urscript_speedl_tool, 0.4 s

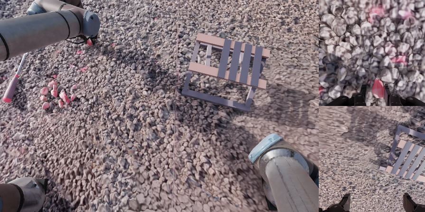R 523 346 332, -4 88 47, -100 -2 -5, 88. L -327 744 607, 0 100 0, -99 0 12, 32. Camera 764, 1 94 34, 100 -1 0

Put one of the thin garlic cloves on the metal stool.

speedl(in_tool([0.000, 0.000, 0.000, 0.00, 0.00, 0.00]), a=5) # right
rq_move(0) # right
speedl(in_tool([0.002, 0.000, -0.043, 0.00, 0.00, 0.00]), a=5) # left
rq_move(162) # left
